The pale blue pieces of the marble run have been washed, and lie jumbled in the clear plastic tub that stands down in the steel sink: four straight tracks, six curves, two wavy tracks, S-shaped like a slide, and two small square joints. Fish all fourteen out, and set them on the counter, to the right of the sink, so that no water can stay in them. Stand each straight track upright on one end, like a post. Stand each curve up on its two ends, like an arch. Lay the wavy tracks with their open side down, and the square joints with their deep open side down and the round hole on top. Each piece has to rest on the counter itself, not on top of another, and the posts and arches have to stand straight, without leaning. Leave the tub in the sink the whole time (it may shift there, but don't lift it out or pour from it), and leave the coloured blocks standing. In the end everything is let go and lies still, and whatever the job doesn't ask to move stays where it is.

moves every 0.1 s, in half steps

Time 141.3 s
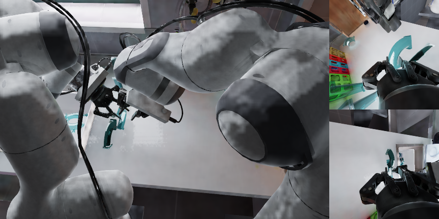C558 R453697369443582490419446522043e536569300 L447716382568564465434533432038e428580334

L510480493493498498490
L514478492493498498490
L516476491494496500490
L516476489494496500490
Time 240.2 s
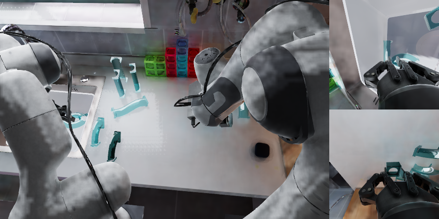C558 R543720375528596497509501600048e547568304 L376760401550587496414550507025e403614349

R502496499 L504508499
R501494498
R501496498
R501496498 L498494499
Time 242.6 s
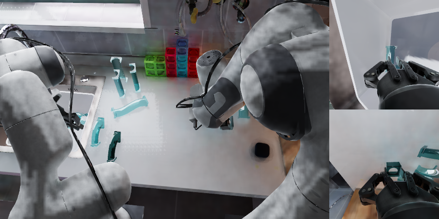C558 R544723374526596495508503600048e547569305 L384769396552585493415552506025e403618351

R495534512502502506490 L506542507507500504500
R495530512504502505490 L504540507507500504500
R496526514504502505490 L505540509507500504500
R496520514504502505490 L504540507507500504500
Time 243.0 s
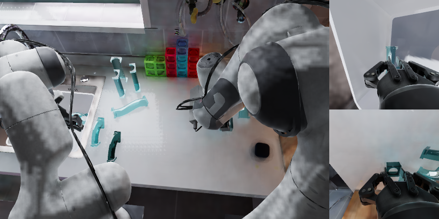C558 R544725373526596495508503600048e547570307 L386771396552585493415552507025e403619351

R494518514 L504540507505500505500
R494516514 L500536508505500505500
R494516514 L498532509505500505500
R497516511 L495528512507498504500
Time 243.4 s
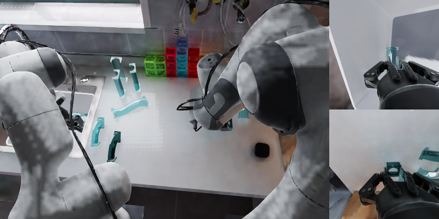C558 R544726374525597496508502600048e547570308 L387773396552585493415552507025e403620351

R498512509 L493526512507498504500
R498508507 L493526510507498504500
R498504507 L496524507
R499504502500500500516 L497518505502500501474
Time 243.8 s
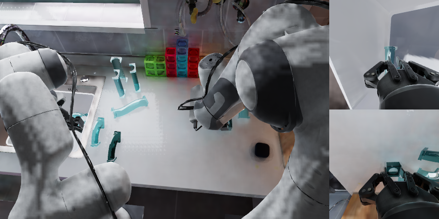C558 R544726375524597496509501600048e547571309 L386776396550586495414551507024e403621352

R498502501500500500516 L497510505502500501474
R499502498500500500516 L498502507500500500477
R499502498500500500509 L497498505500500500487
L499496502500500500493
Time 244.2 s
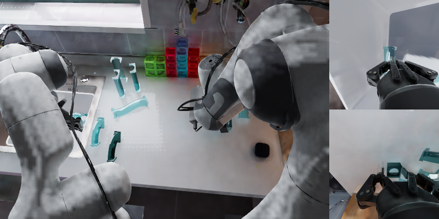C558 R543728375524597496509502600064e546571310 L386777397550586496414550508006e403623352

R498494501 L501496502500500500493
R498494501 L500496500500500500493
R500494500
R499494498
R499494498
R499494498
R499494498
R499494498
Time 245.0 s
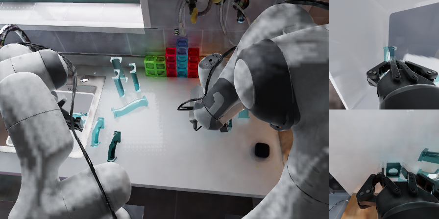C558 R543727376523597497509501600064e546571310 L386777397550587496414550508006e403623352

R501496498
R501498496
R501498496
R500500494
R500500494
R500500494
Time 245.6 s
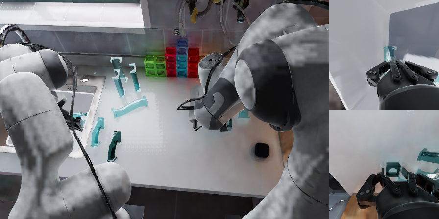C558 R543727376523597497509501600064e546571309 L386777397550587496414550508006e403623352

R501500496
hold
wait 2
R494468500 L500478494
R486438502 L501458489
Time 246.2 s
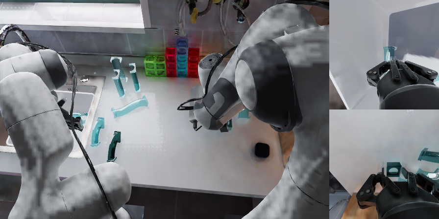C558 R543726375524597496509502600064e547570308 L386776398550587496414550508006e403621352

R476416509497492503500 L500418484499496496493
R469402517496482509500 L497386476498490494493
R468422526496470516500 L495374474496476487493
R472444533495462520500 L494372477495464483493
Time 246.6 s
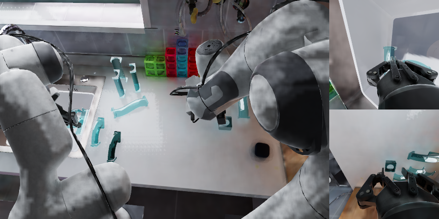C558 R538713377519598498501502600064e549566299 L384763397552586499414552504006e404612349

R483472530496468516500 L498404478495468483493
R481472535499464517500 L497414480494464479493
R471464544502460520500 L496418485493458475493
R459446555507454525500 L491414490492454471493
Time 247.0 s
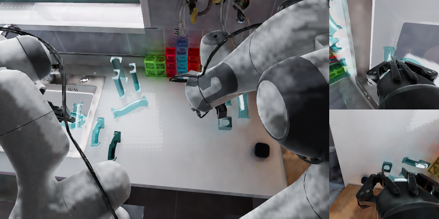C558 R534708380511599499484503599064e550565296 L382749396559580508420559488006e402604343

R453432563511452526500 L485406492491452467493
R453426563514452527500 L486404494490452465493
R455426560516450527500 L486404494490452463493
R461434554516450527500 L491408496487454462493
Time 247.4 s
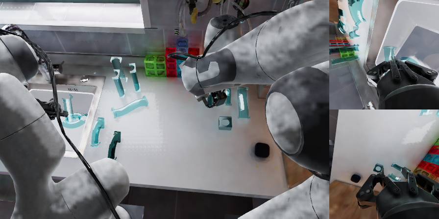C558 R527698387496600505462494592064e552563291 L379736397568570520436570469006e399599337

R470442548515450525500 L495412497485456463493
R478452541515450525500 L502416501483458461493
R484458538515450525500 L509420502480460460493
R490466532515452525500 L518424503480462458493
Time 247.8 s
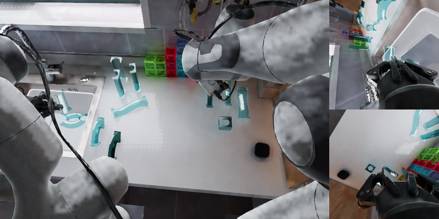C558 R521690391481598509442482580064e553563287 L379724398575559530458578453006e397596332

R495468528515452525500 L524428506478464458493
R503472524513452523500 L537434506475466457493
R506474521513452523500 L548438509474466458493
R507476519515452525500 L566446513472470458493
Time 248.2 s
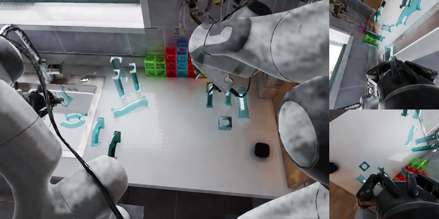C558 R520686392467594509429469563064e554562286 L384714400580546538483578440006e397594330

R509480518518452526500 L579452513472472458493
R511482516518454526500 L587458515470474459493
R513484515520454526500 L591462514468474459493
R514486515520456526500 L588464511468474459493
